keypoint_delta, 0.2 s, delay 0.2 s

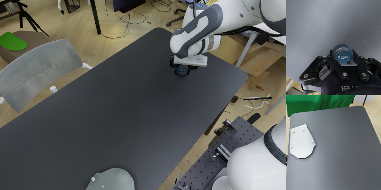R 194 684 645, -1 100 1, -99 -2 15, 61. Camera 781, 0 81 59, 100 0 0

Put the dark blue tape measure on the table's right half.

R505562521464498503542501489
